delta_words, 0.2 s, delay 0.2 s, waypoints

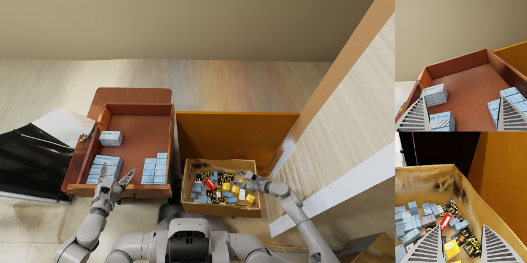R 260 1218 504, -54 68 50, 52 -19 83, 65. L -341 909 419, 0 38 93, 96 26 -11, 119. Camera 1136, 2 82 57, 100 -2 0

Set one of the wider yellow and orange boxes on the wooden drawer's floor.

R left 20 down 109 away 21 tipnear 2 ccw 17 tipright 4 open 1
